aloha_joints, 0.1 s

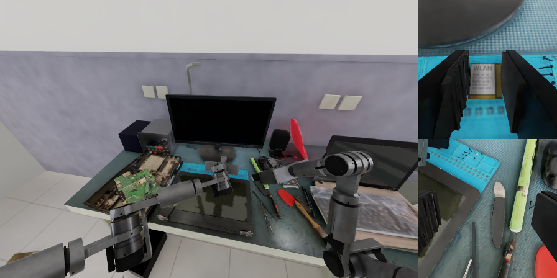R joints 149 -89 -71 -117 7 117 -7, 617 -230 117, 59 22 -78, 34 -94 0, 72. L joints 0 115 -45 -29 -1 63 -66, 745 -79 26, 69 -17 -71, -22 -98 2, 24. Base. Camera 210 1 578, 83 0 -56, 0 -100 0
[0.005, 2.003, -0.777, -0.505, -0.010, 1.097, -1.145, 0.34, 2.601, -1.547, -1.231, -2.045, 0.126, 2.043, -0.125, 1.00, 0.000, 0.000, 0.000]

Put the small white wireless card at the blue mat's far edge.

[-0.078, 2.004, -0.409, -0.363, -0.329, 1.014, -1.272, 0.00, 2.601, -1.547, -1.231, -2.045, 0.126, 2.043, -0.125, 0.99, 0.000, 0.000, -0.001]
